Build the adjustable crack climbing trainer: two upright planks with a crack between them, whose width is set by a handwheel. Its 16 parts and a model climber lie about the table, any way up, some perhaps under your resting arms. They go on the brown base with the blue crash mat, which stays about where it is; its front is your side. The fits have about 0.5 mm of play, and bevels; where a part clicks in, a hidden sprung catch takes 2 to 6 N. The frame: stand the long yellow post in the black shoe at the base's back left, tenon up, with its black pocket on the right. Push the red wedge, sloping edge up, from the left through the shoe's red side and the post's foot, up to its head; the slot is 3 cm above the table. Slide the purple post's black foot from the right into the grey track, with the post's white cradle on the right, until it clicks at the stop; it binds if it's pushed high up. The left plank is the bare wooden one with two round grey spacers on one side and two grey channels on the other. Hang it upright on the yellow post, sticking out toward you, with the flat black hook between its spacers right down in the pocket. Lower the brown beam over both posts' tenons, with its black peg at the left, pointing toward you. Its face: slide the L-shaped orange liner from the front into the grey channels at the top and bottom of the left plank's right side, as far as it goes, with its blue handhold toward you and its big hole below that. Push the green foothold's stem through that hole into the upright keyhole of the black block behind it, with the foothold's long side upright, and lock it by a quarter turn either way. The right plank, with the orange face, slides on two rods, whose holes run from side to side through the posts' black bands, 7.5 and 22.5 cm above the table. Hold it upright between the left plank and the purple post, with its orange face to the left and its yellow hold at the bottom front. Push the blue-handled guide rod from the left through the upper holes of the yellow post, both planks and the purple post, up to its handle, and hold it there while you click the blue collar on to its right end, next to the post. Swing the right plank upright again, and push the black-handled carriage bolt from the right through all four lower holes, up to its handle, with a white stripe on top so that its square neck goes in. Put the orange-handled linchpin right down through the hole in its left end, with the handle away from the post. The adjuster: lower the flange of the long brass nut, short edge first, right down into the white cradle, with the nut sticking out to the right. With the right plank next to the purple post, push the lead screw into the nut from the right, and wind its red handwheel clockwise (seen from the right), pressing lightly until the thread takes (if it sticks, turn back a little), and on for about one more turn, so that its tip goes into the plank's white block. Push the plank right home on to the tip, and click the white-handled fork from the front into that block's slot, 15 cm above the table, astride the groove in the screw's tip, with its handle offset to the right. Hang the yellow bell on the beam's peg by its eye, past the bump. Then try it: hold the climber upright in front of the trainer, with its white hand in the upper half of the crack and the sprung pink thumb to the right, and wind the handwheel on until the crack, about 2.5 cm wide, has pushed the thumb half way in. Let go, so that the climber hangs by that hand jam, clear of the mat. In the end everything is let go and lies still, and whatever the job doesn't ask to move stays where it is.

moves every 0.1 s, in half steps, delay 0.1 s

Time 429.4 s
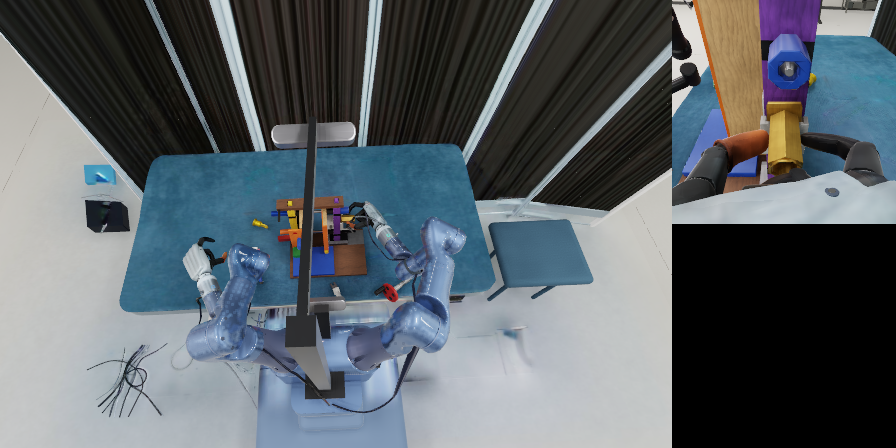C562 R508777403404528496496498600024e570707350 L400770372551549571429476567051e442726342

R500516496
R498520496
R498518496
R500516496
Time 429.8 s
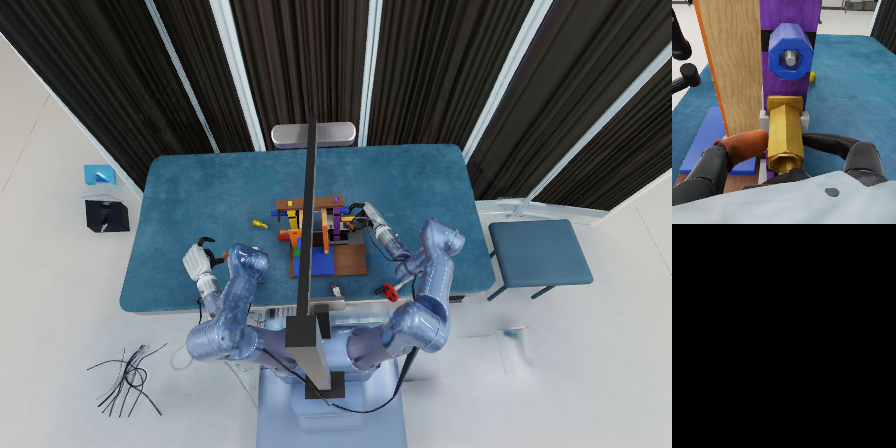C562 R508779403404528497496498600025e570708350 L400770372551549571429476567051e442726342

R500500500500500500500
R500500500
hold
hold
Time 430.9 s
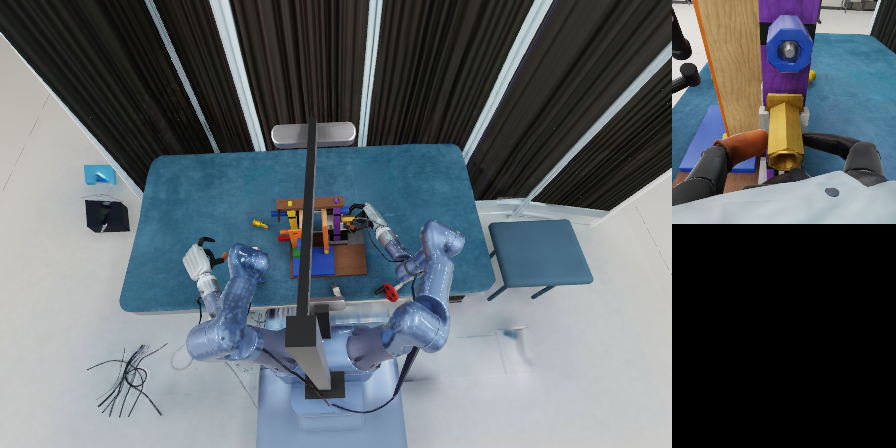C562 R508779403404528497496498600027e570709349 L400770372551549571429476567051e442726342

R492492500
R494496500
hold
hold
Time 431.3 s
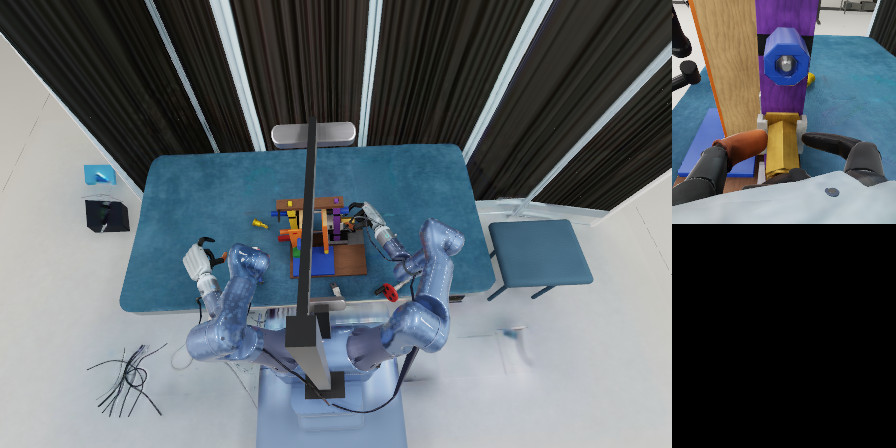C562 R507778403404528497496498600028e570708350 L400770372551549571429476567051e442726342

hold
R498500500498500500513
R498500500498500500513
R498500498500500500508
hold
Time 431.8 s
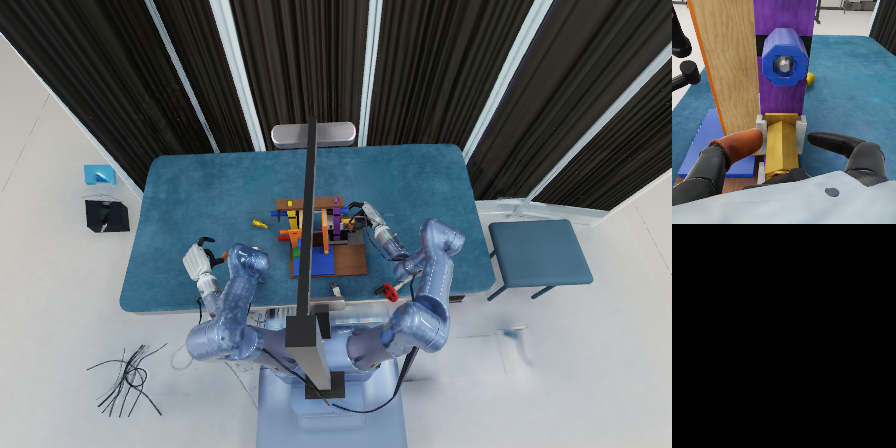C562 R507778403404528497496498600036e570708350 L400770372551549571429476567051e442726342

hold
hold
R512488499
R524476499
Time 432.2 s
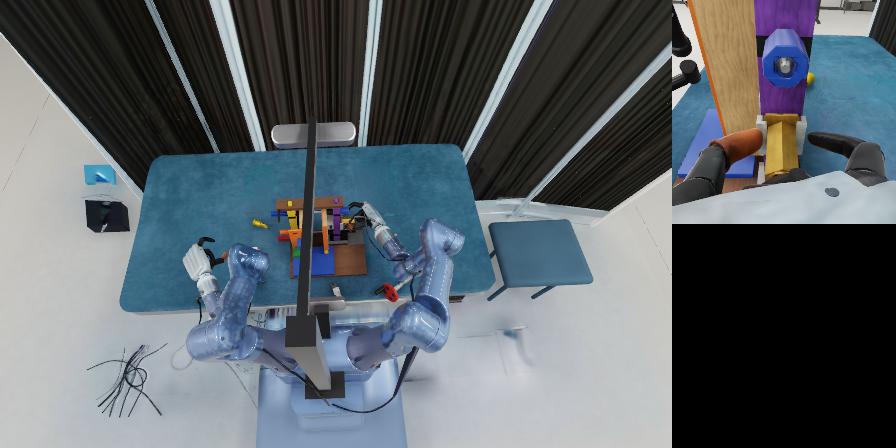C562 R507777402404527497496498600036e571706349 L400770372551549571429476567051e442726342

R548462495500502498491
R565458486498504498491
R564480467498510500500
R555504453498514498500
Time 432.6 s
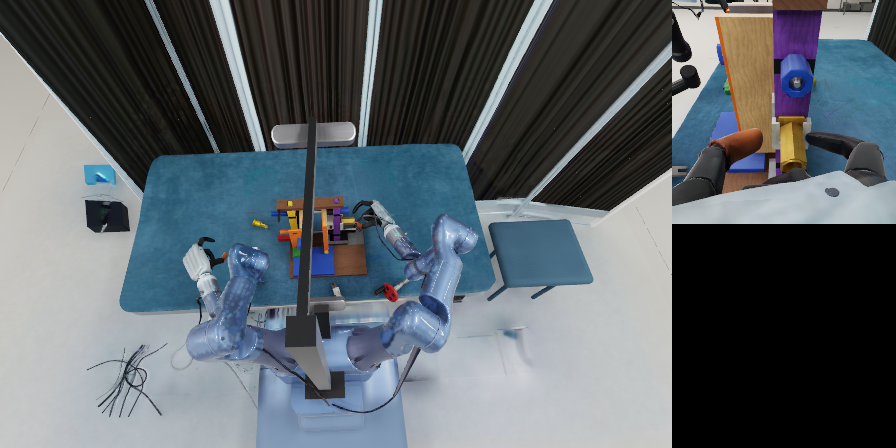C562 R517770399404527499499499600034e577701347 L400770372551549571429476567051e442726342

R549518443494514500500
R532508470498510500500
R530512470498510500500
R534518456496512500500
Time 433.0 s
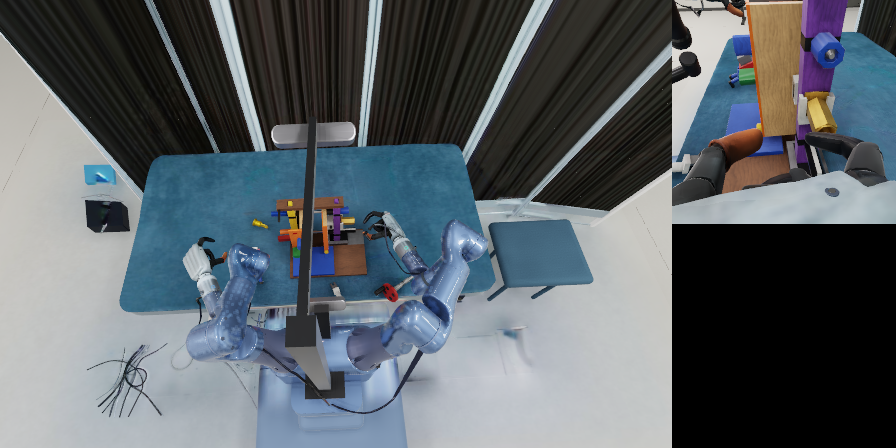C562 R524773390404527506506501600034e583703343 L400770372551549571429476567051e442726342

R541528440492516498500
R526514465496510498500
R526514465496510500500
R535518454496514498500
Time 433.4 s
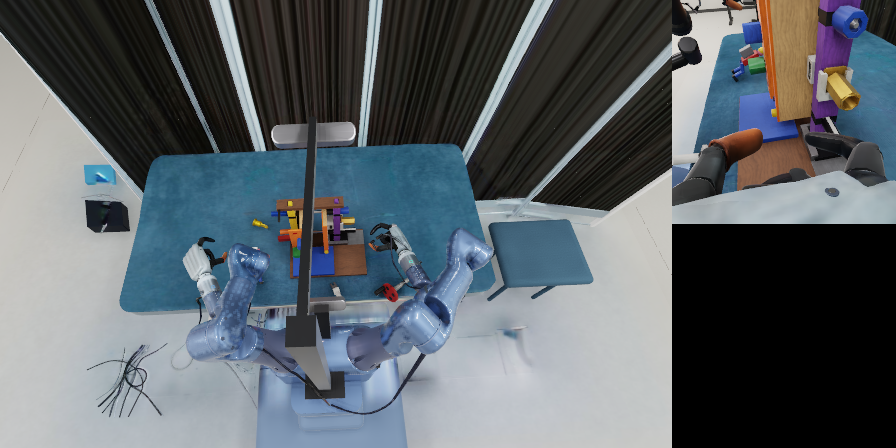C562 R529776381405528512514505599034e587709339 L400770372551549571429476567051e442726342

R541530440490516497500
R526516465494510500500
R526516465496510498500
R533520454494514496500
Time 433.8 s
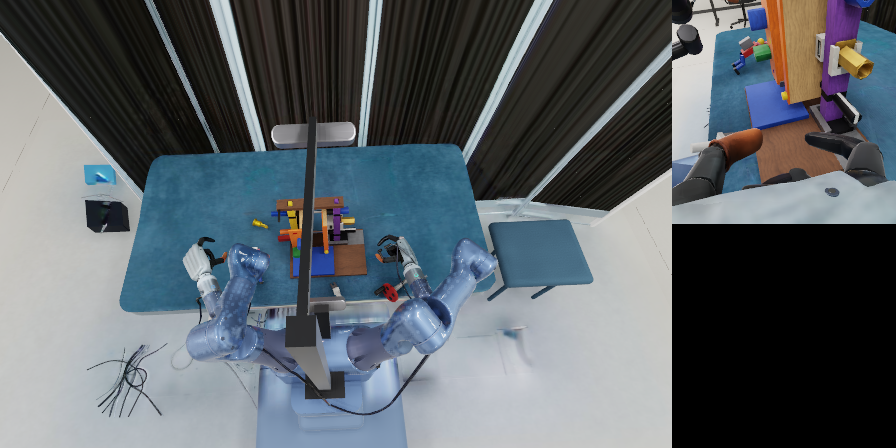C562 R535780372406530519522509597034e591714334 L400770372551549571429476567051e442726342

R539530440490516495500
R526516465496510498500
R526518465494510498500
R533522454494514496500
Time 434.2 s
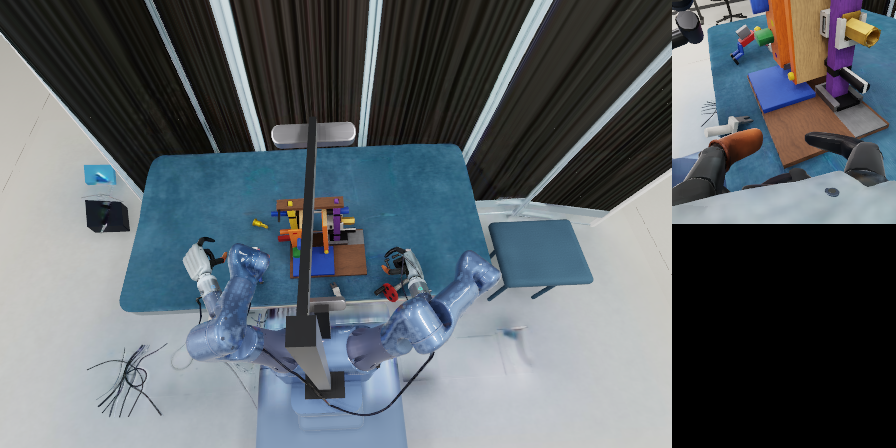C562 R541784364409533525531513594034e594720328 L400770372551549571429476567051e442726342

R539530440490518493500
R524518463494510498500
R524520465496510498500
R533526454494514496500
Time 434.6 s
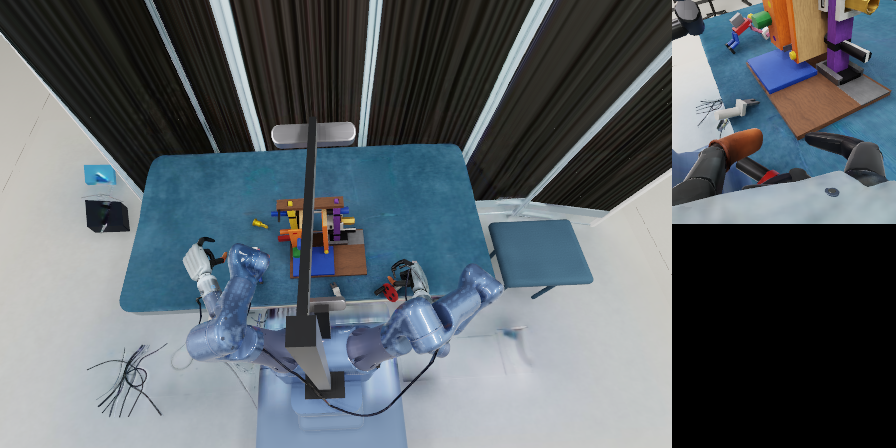C562 R546789355412536532539516591034e596726321 L400770372551549571429476567051e442726342

R539534440490516493500
R526520465496510496500
R522520469496510498500e513514453
R522524465496510498500e513514447
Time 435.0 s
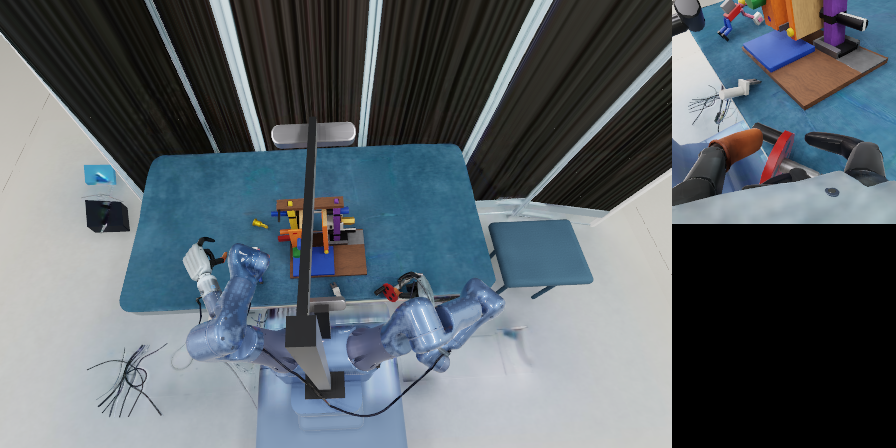C562 R551794346416539538547519586034e598731312 L400770372551549571429476567052e442726342

R524528461494510496500
R518522469496508496500
R515516477498508498500
R511516483498506498500
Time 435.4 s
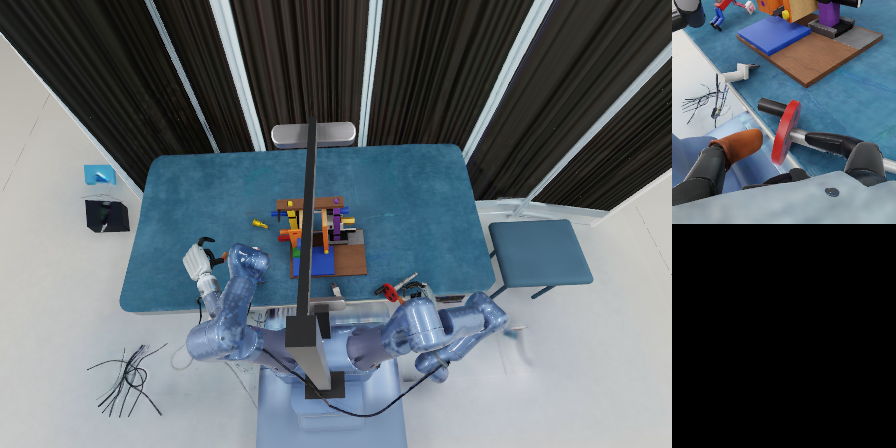C562 R555798340419541542553521582034e599733305 L400770372551549571429476567052e442726342

R507516486498506498500e502506470
R505516488498506498500e504506470
R503514490498504500500
R503512490498504498500
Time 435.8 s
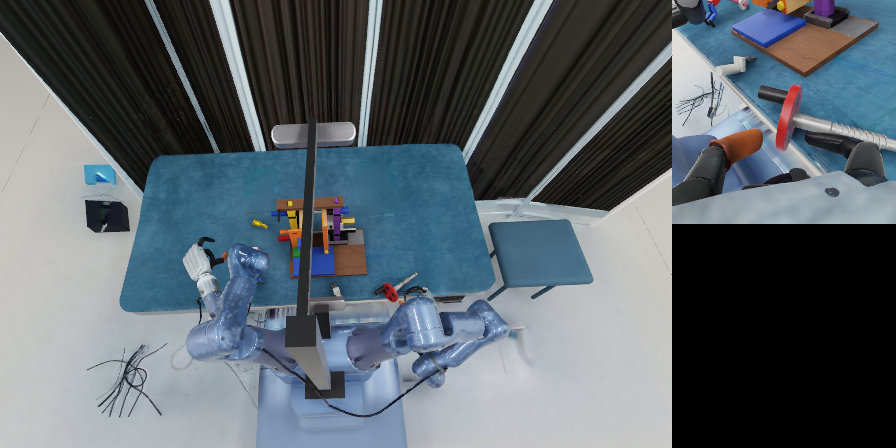C562 R555801338421542544556522580034e598735300 L400770372551549571429476567052e442726342

R505512490
R507514490498504498500
R506510492
R504506496
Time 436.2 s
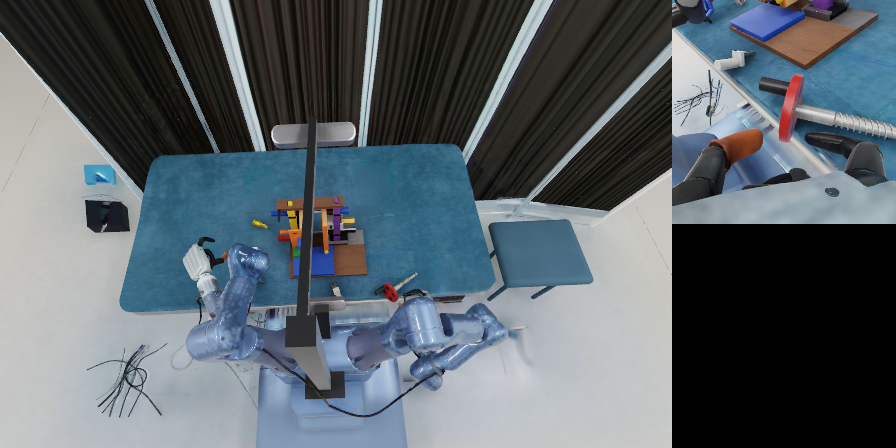C562 R556803336422543545558522579034e598736298 L400770372551549571429476567052e442726342

R504502498e503498490
Re503498490
R504502500
hold
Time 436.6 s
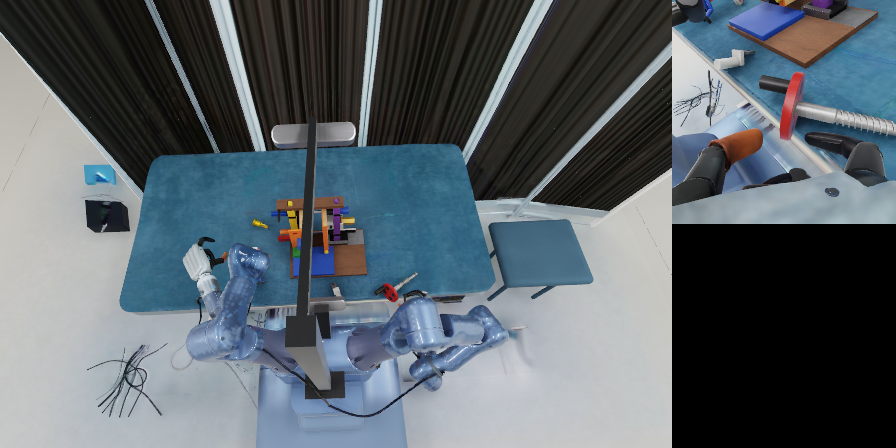C562 R556803336422543545558522578033e598736297 L400770372551549571429476567052e442726342

hold
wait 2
R490508507
R477514517
R471514518
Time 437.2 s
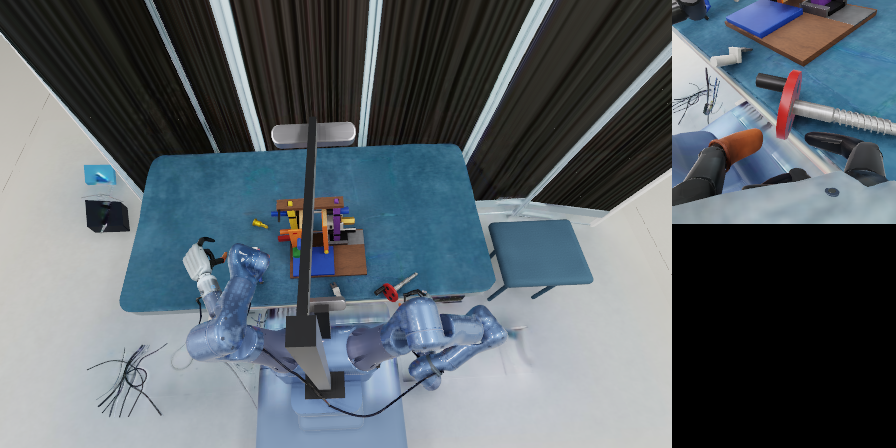C562 R554805338423544545558522578033e597738298 L400770372551549571429476567052e442726342

R475512515
R481512509
R483510509
R490504505500502500470
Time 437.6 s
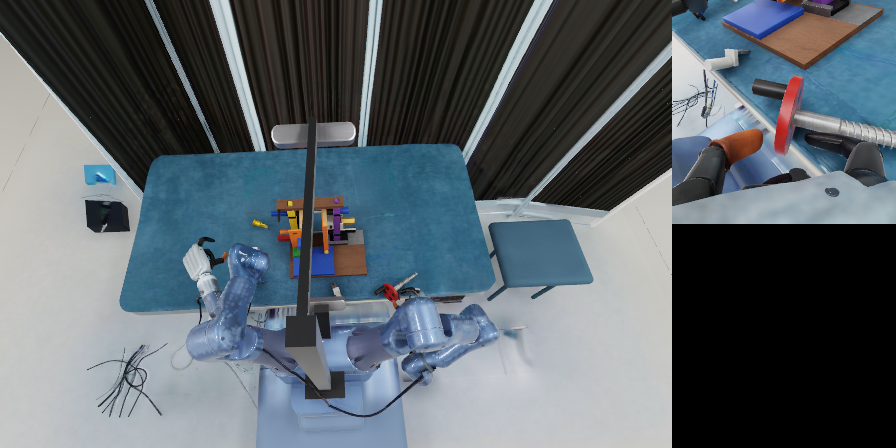C562 R551807340423544545558522578033e595740299 L400770372551549571429476567052e442726342

R494500502500502502470
hold
hold
hold
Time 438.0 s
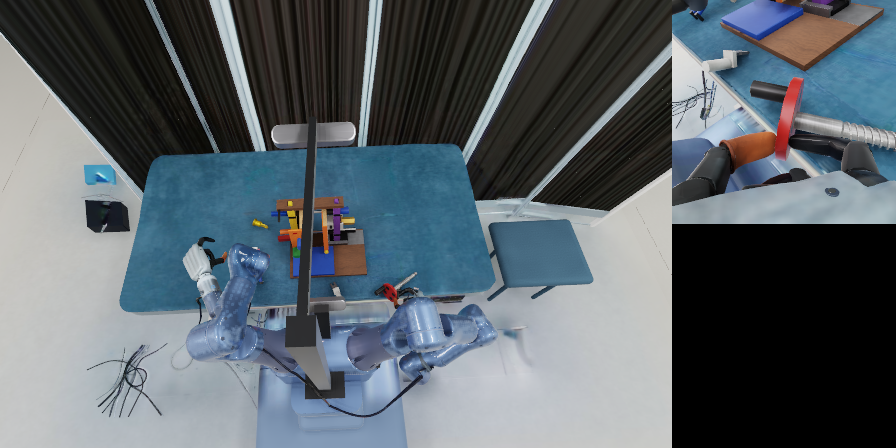C562 R550807341423543546559522578008e594741299 L400770372551549571429476567052e442726342

hold
R498494500
R498486500
R502470500
R502458502
R502472502
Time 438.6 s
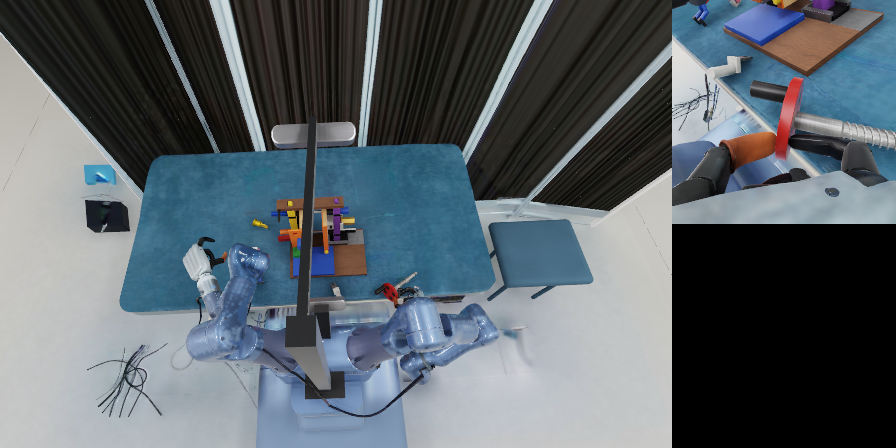C562 R550802340423544546559523577008e595740299 L400770372551549571429476567052e442726342

R502490502e507494490
Re505498488
hold
hold
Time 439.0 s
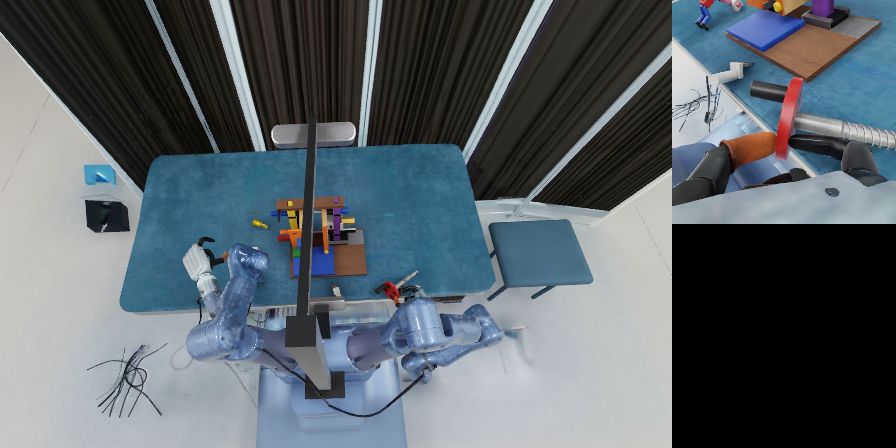C562 R550801340423543546559523578008e596738298 L400770372551549571429476567052e442726342

hold
R500482506504494494497
R501466510507490490497
R507460516509482484497
R509464521511476479497
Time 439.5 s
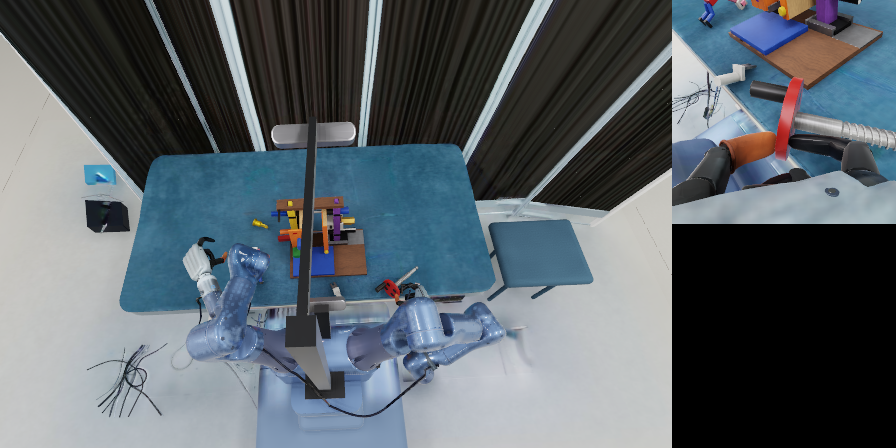C562 R550796342422547542554516583008e598735300 L400770372551549571429476567052e442726342

R511468527513474477497e521462515
R508472529513474477497e521460513
R508476529513474477496
R508480531513474477496
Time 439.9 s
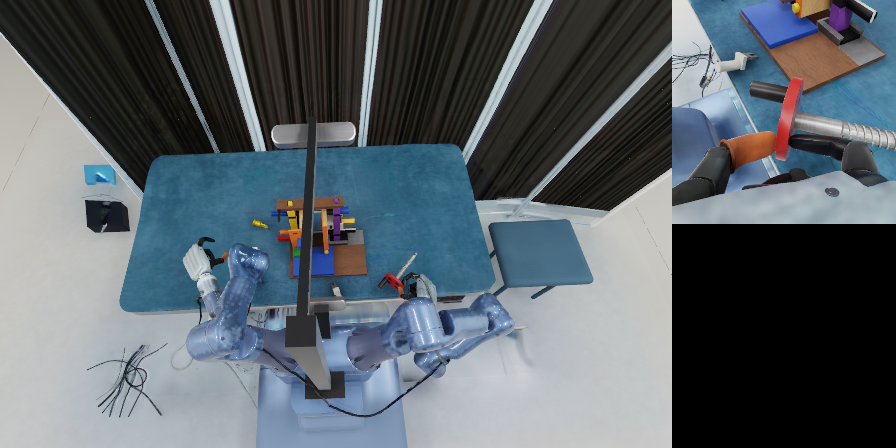C562 R552790347425557533539499592008e601728305 L400770372551549571429476567052e442726342

R508482529511472477496
R510484531511472475496
R510484531513472475496
R508486531513474477496
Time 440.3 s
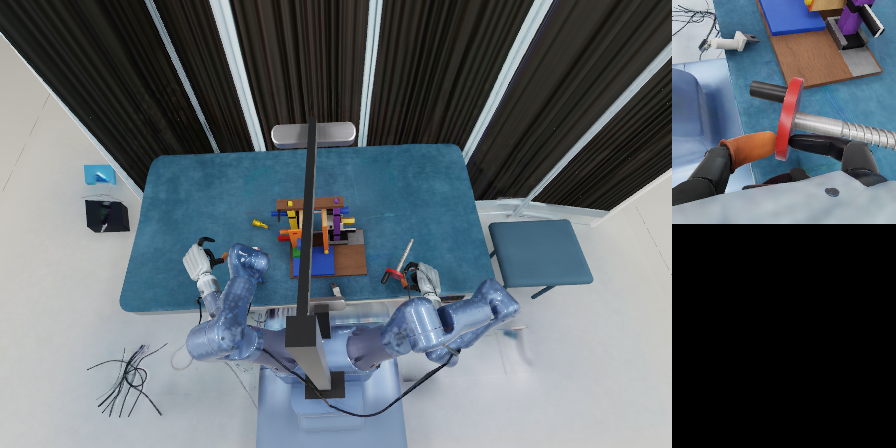C562 R554787354430567524520486597008e602720312 L400770372551549571429476567052e442726342

R508486531511474477496
R508488531511472475496
R510488531513472475496
R508490531513472475496
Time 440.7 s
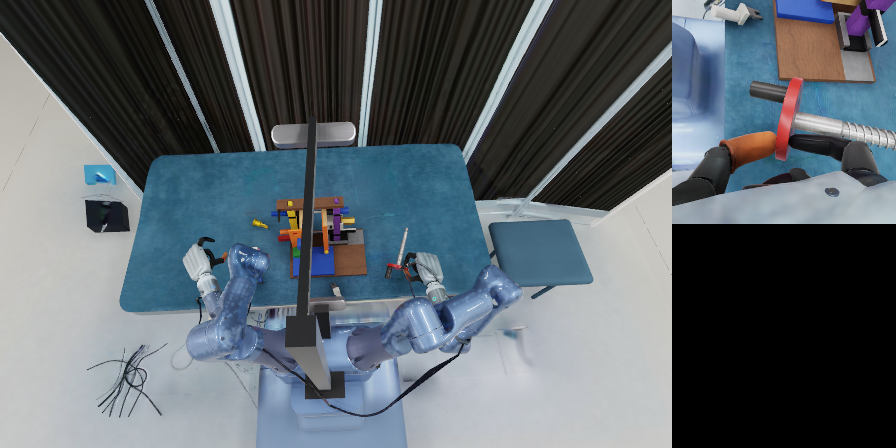C562 R556784360438577518498476597008e602713319 L400770372551549571429476567052e442726342

R508490532511472475496
R508490532511474475496
R510490533513474475496
R508492531511472477496
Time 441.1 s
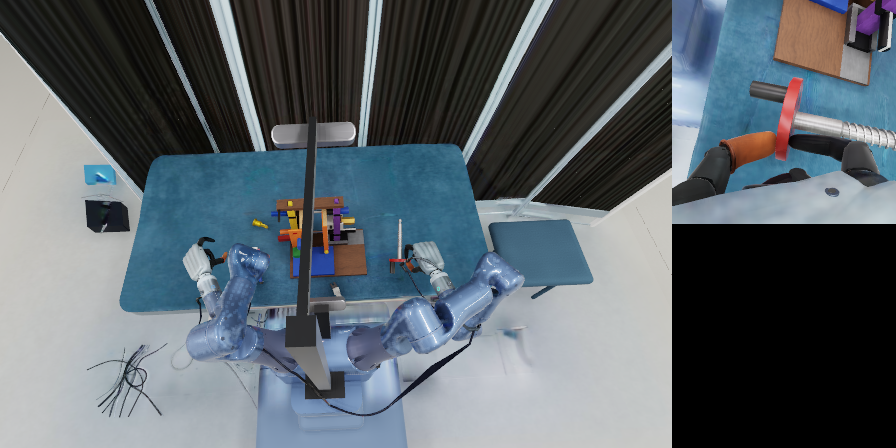C562 R558782366450585515475469592008e600706325 L400770372551549571429476567052e442726342

R508492532511472477496
R508492532513474475496
R508492531513474475496
R508492531511472475496
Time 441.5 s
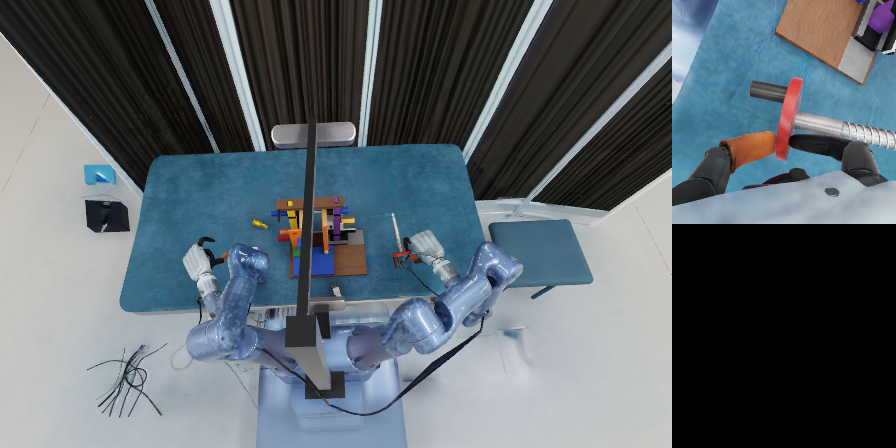C562 R560781373462592514453468582008e598701329 L400770372551549571429476567052e442726342

R508492532511472475496
R506492532513474475496
R506494532513474475496
R506494532511474475496
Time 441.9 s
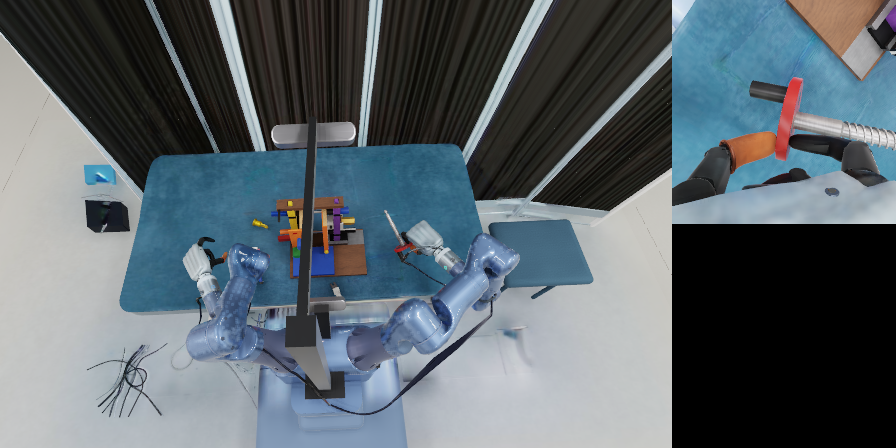C562 R561779379476596517433471568009e595696333 L400770372551549571429476567052e442726342

R506494532511474475496
R504494532511472477496e489486509
R504494532513472477496e490488507
R504494532513474475496
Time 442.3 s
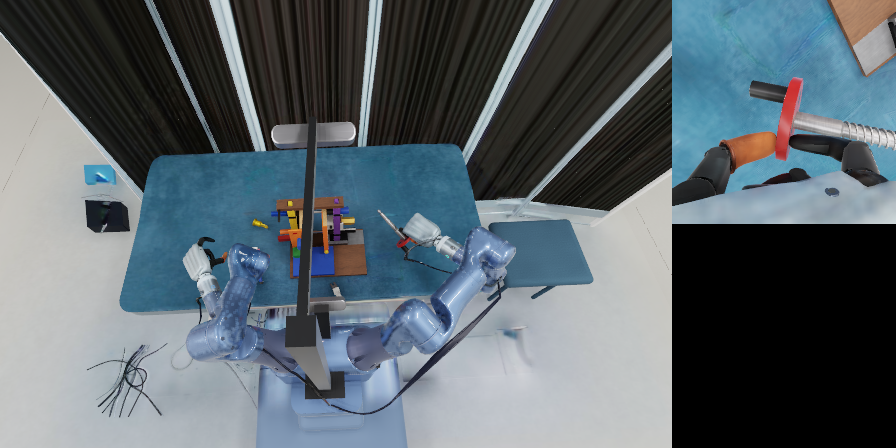C562 R563778386489597522417479551009e592693336 L400770372551549571429476567052e442726342

R502494532513474475496
R502494532513474475496
R500496532513474475496
R498498530511474475496
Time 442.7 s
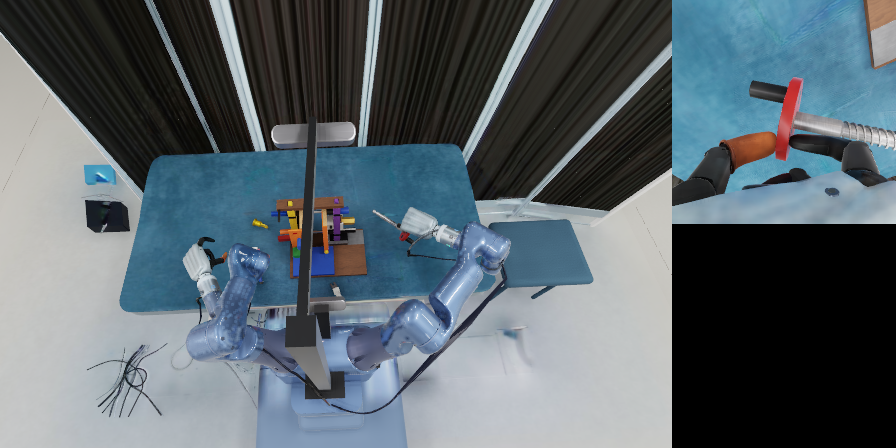C562 R563776392501595530406491533009e588692339 L400770372551549571429476567052e442726342

R496498528511474475496
R494496528511472477496
R492498528511472477496
R488498527513474475496
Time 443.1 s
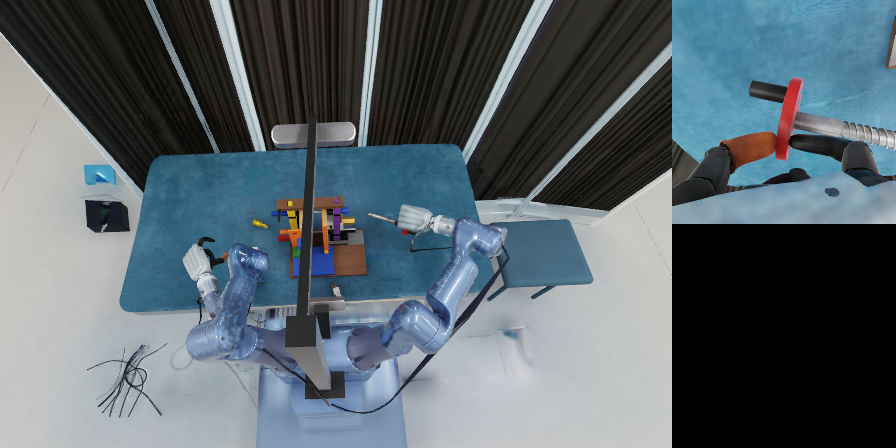C562 R562776398511591539401506514009e584690342 L400770372551549571429476567052e442726342

R483498523513476477496
R483498519509478480496
R487500515507484484496
R487502509505490490496
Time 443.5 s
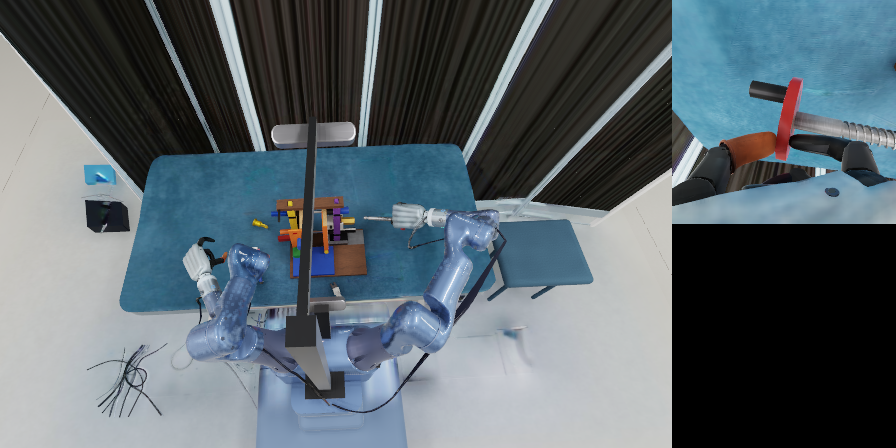C562 R559775402517586548402519500009e580689344 L400770372551549571429476567052e442726342

R488502505502494494496
R488502503502496496496
R488502503502496496496
R488500503502496494496
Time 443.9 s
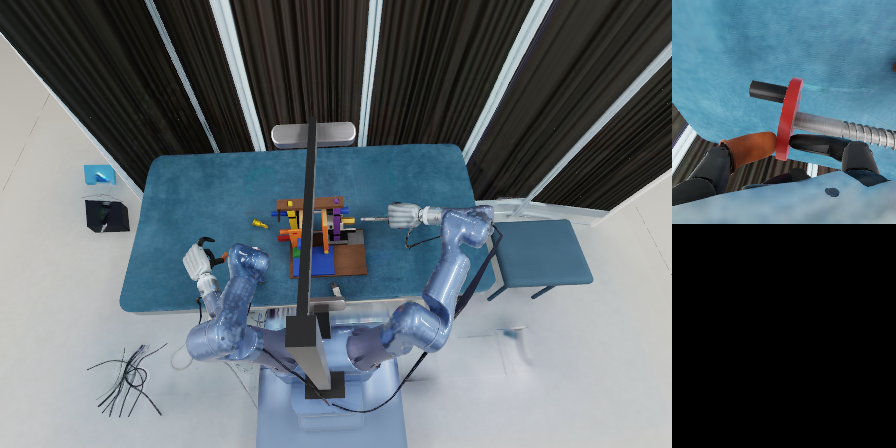C562 R556775403518585550403522496009e578688346 L400770372551549571429476567052e442726342

R492500504
hold
R504500502
hold
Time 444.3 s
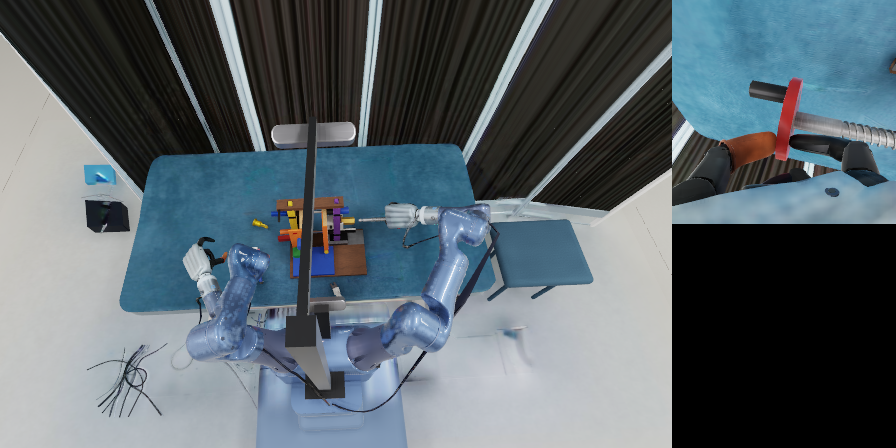C562 R555775403519584551403524496009e576687346 L400770372551549571429476567052e442726342

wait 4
R496500502500498502496
R490498501
R484500497500496504496
R482500497
R490502499
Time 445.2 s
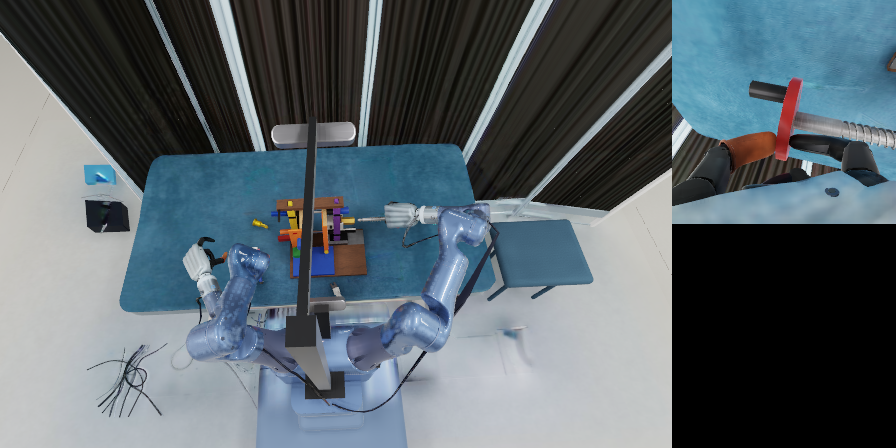C562 R554775404517584551403523494009e576687346 L400770372551549571429476567052e442726342

R494502500
R496500500
R496500498
R496500500
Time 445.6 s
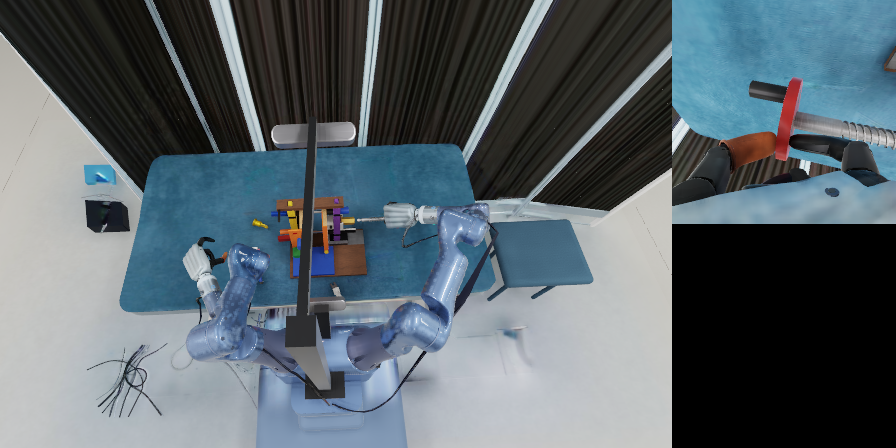C562 R553775404516584551403523494009e576688346 L400770372551549571429476567052e442726342

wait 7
R496500498
R492500496498500502496
R492500498
R492500502
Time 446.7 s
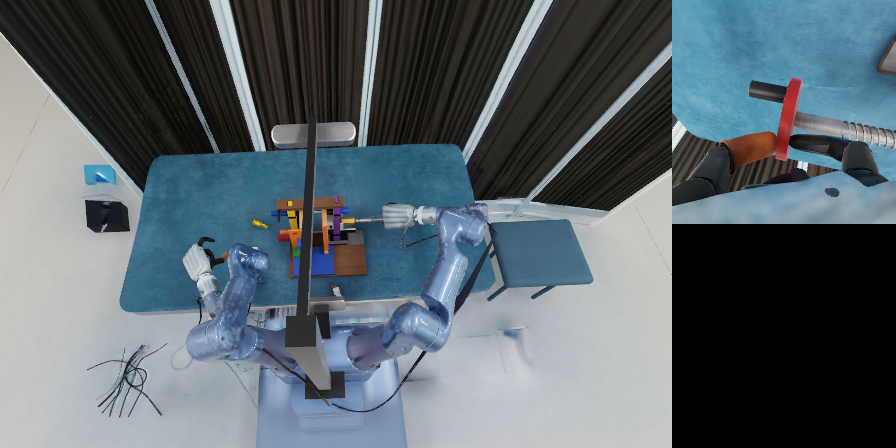C562 R552775403516585550403522493009e576687346 L400770372551549571429476567052e442726342

R490500501
R490500499
R490500499
R492498502
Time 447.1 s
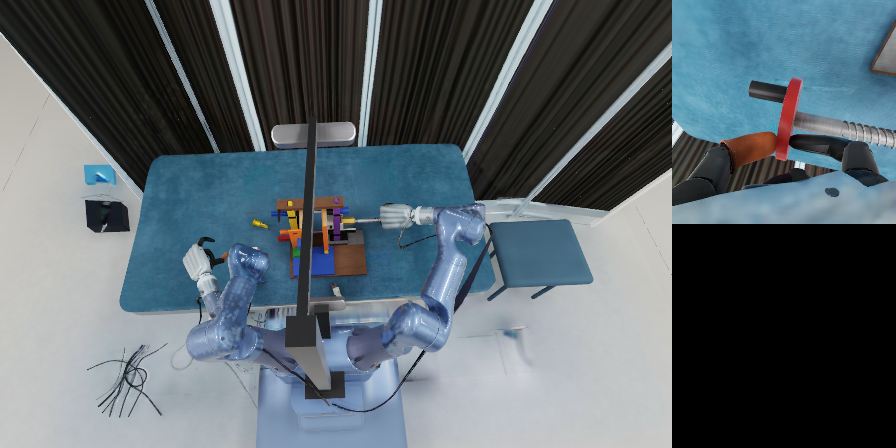C562 R550775403515585550403522493009e575687347 L400770372551549571429476567052e442726342

R490498501
R490498501
R490498501
R488498501
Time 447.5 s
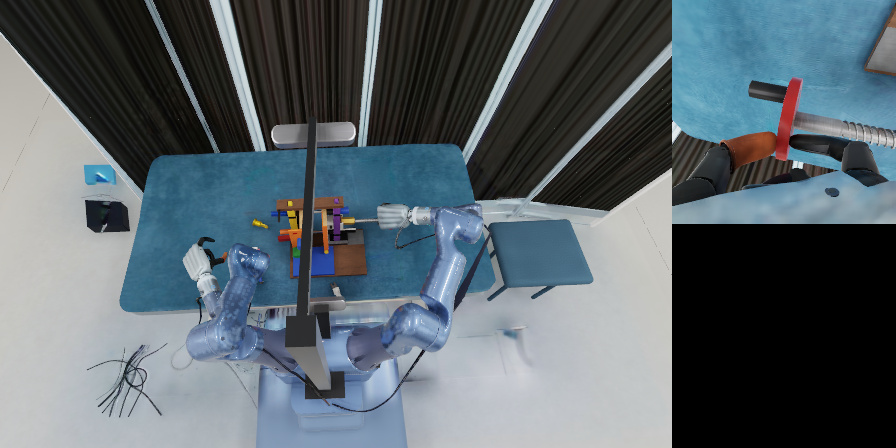C562 R547775402515585550403521493009e574686347 L400770372551549571429476567052e442726342

R488498501
R490496501
R490498501
R488498501
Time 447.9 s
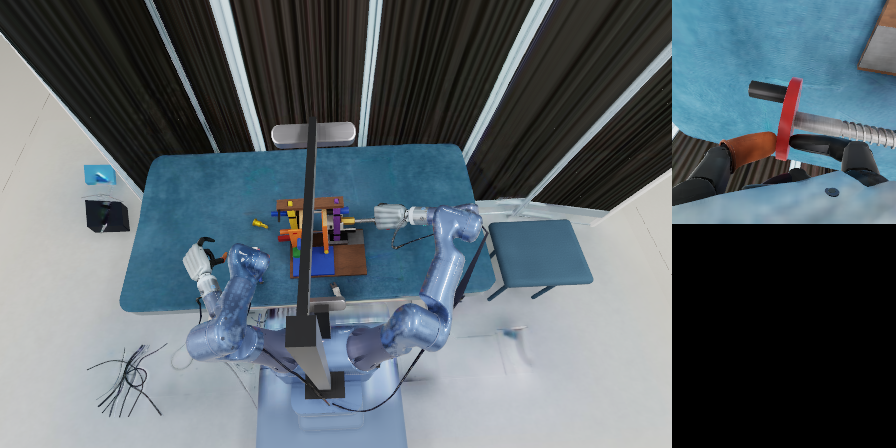C562 R545775402515585550403521493009e572684347 L400770372551549571429476567052e442726342

R488498501
R490498501
R490498501
R490498501
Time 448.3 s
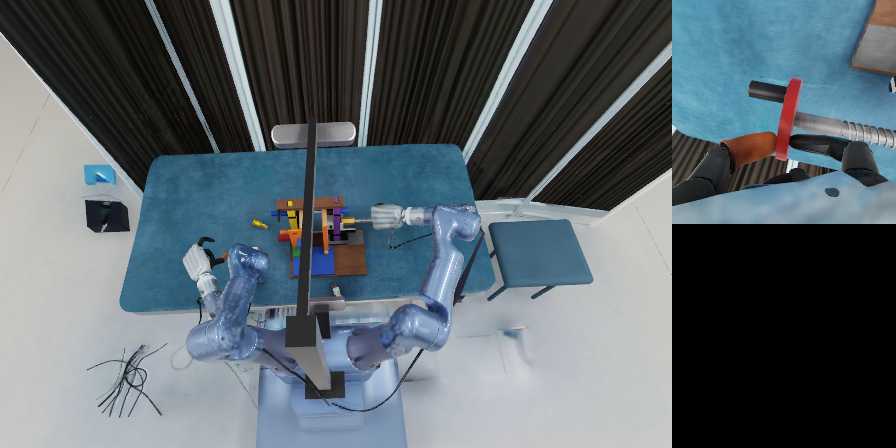C562 R542775402515585550403522493009e571683348 L400770372551549571429476567052e442726342

R490498501
R492498502
R492498502
R490498501
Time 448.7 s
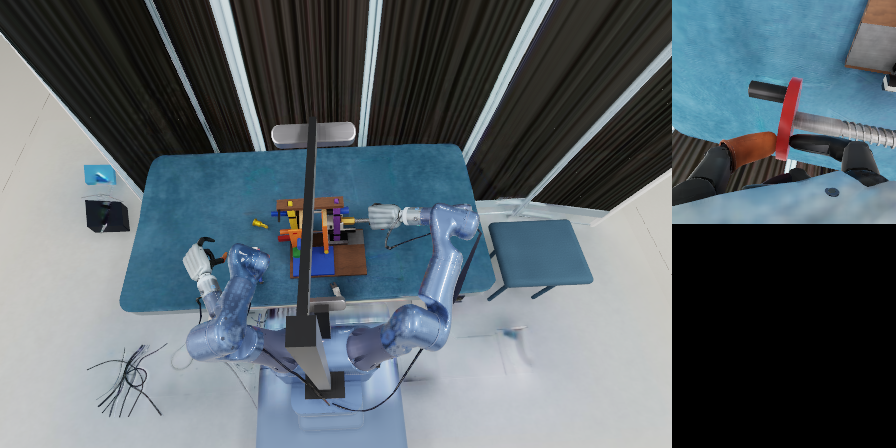C562 R540775402516585550403522493009e570683348 L400770372551549571429476567052e442726342

R490498499
R488498499
R486498499
R486500499
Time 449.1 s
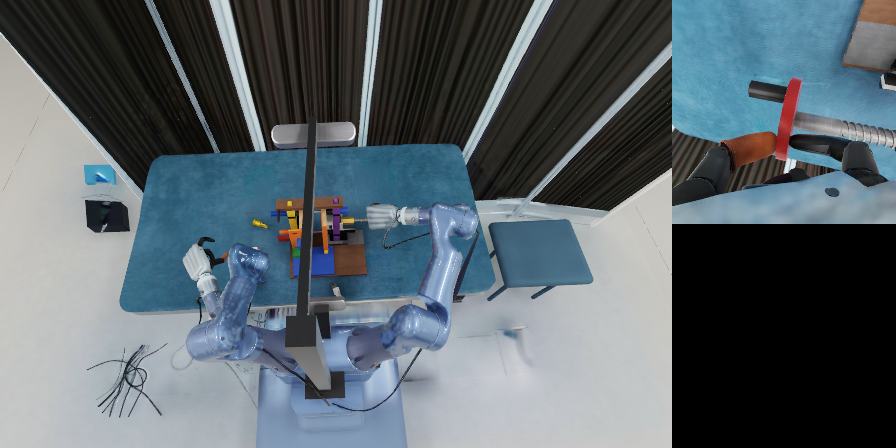C562 R538775402515585550403522493009e569682348 L400770372551549571429476567052e442726342

R490500499
R488500499
R486500499
R488500499
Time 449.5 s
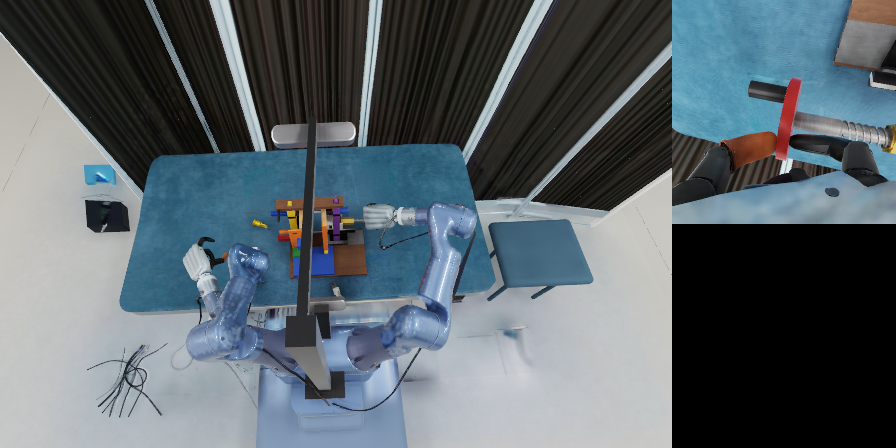C562 R536775402515585550403522493009e568681348 L400770372551549571429476567052e442726342

R486500499
R488500499
R488500499
R488500499
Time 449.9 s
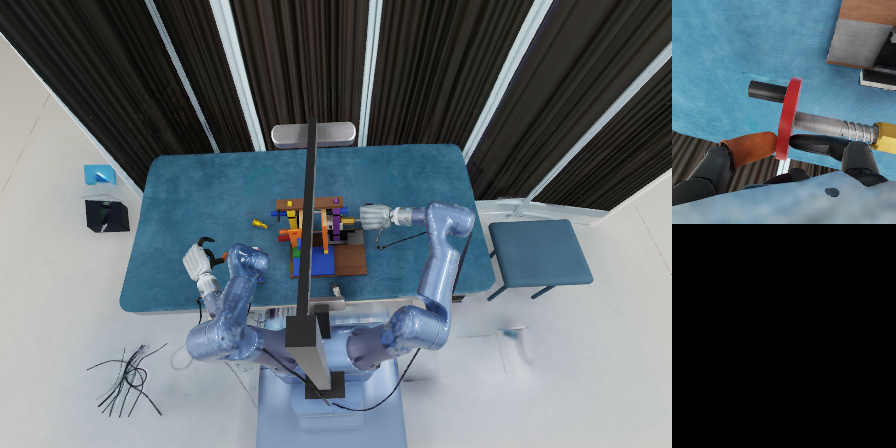C562 R533775402515585550403522493009e567680348 L400770372551549571429476567052e442726342

R488500499
R488500499
R486500499
R488500499
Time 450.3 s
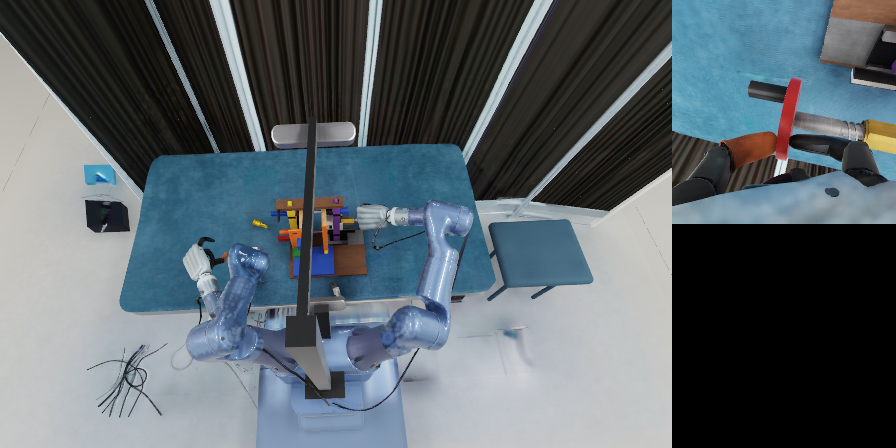C562 R530775402515585550403522493009e566680349 L400770372551549571429476567052e442726342

R490500499
R488500499
R500500500
R500500500
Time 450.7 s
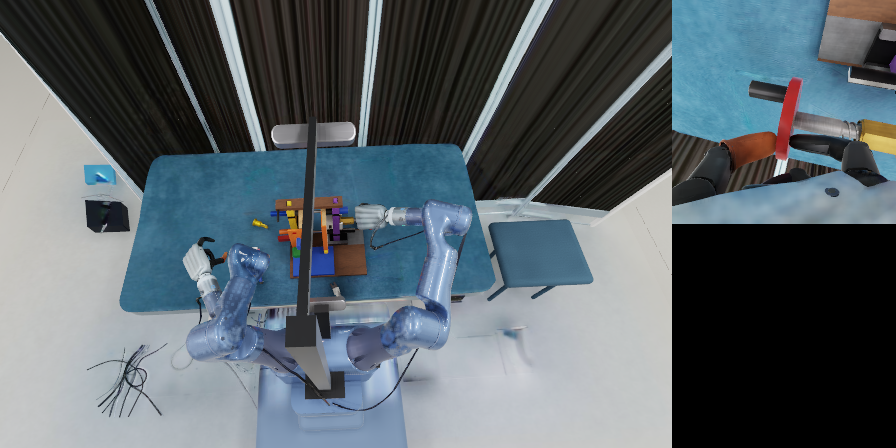C562 R530775402516585550403522494009e565679349 L400770372551549571429476567052e442726342

hold
hold
hold
R498500500500500500526
R498500500500500500526
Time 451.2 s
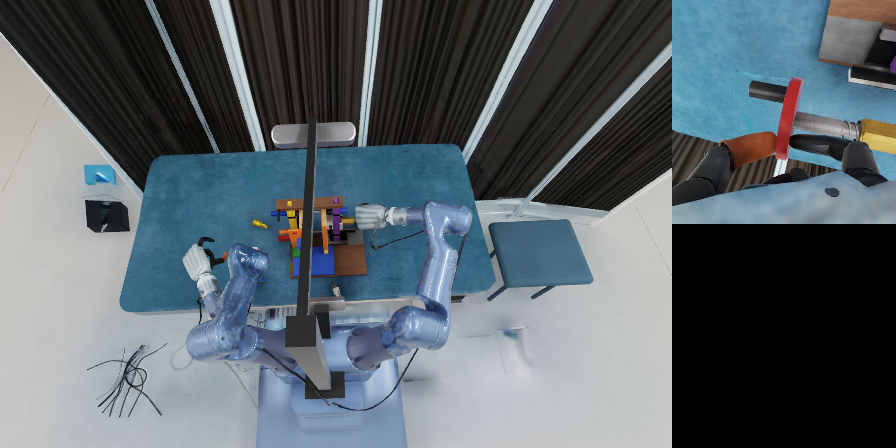C562 R530775402516585550403522494010e565679349 L400770372551549571429476567052e442726342

R498500500500500500516
R502502498500500498505
hold
hold
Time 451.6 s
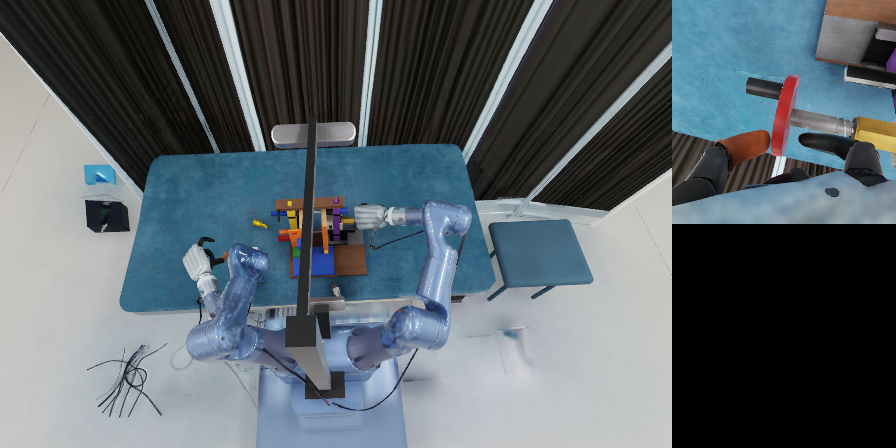C562 R529775402515585550403522493023e565679349 L400770372551549571429476567052e442726342

R504500502
R506484492
R507468484
R507454478498504506500
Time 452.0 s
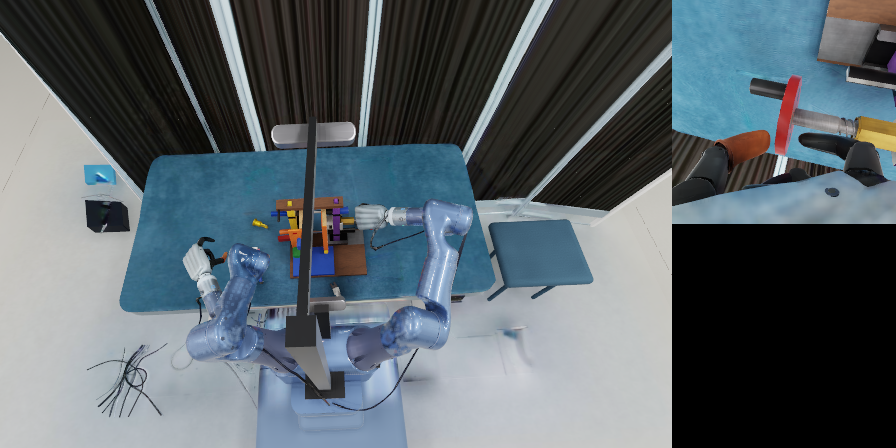C562 R530772400516585550403522494023e566677347 L400770372551549571429476567053e442726342

R509450474495506512500
R511466483491512520511
R513486489484516527511
R512498495484518529508
